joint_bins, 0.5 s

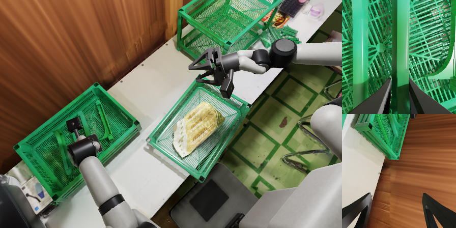R joints 6 95 11 -145 -3 -10 -16, 445 -127 302, 60 67 -44, 37 25 90, 63. L joints -28 26 -12 -79 12 66 -27, 586 275 74, 40 -14 -91, -31 -95 1, 20. Camera 216 195 861, 29 -27 -92, -68 -73 0

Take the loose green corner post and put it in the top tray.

128 135 128 127 131 128 134 184 129 127 128 130 127 125 128 0
